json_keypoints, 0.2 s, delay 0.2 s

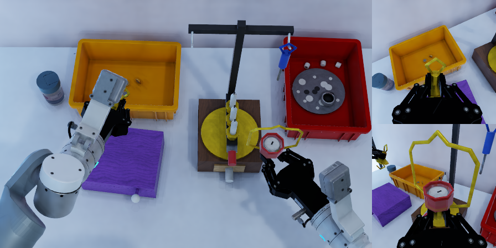R 466 -50 195, 80 59 -12, 60 -80 0, 17. L 553 236 216, 82 -19 -53, -35 -91 -21, 13. Camera 97 94 1056, 44 1 -90, 3 -100 0
{"right": {"points": [370.2, -120.9, 209.7, 455.0, -35.2, 195.0, 476.8, -64.7, 195.0]}, "left": {"points": [453.7, 258.7, 280.4, 546.9, 220.8, 212.8, 558.5, 251.4, 219.9]}}

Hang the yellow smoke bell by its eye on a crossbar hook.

{"right": {"points": [370.1, -120.6, 210.1, 459.8, -41.7, 195.2, 471.7, -57.7, 195.2]}, "left": {"points": [457.0, 195.5, 301.5, 562.7, 153.9, 261.5, 569.0, 172.7, 263.7]}}
